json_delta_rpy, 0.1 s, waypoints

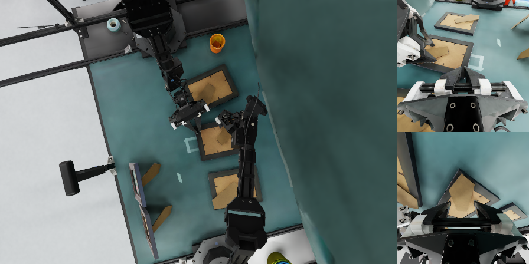R 160 6 26, -21 -12 -97, 54 -84 -1, 65. L 45 47 26, 20 -82 -53, -97 -24 -1, 7. Camera 36 2 940, 1 4 -100, 97 -26 0

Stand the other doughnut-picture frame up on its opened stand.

{"right": {"position": {"x": -3.4, "y": -1.1, "z": -8.7}, "rotation": {"roll": -0.9, "pitch": 0.2, "yaw": -0.2}, "grip": 0.00}, "left": {"position": {"x": 2.0, "y": 4.3, "z": -10.2}, "rotation": {"roll": 2.2, "pitch": 0.4, "yaw": 0.3}, "grip": 0.09}}
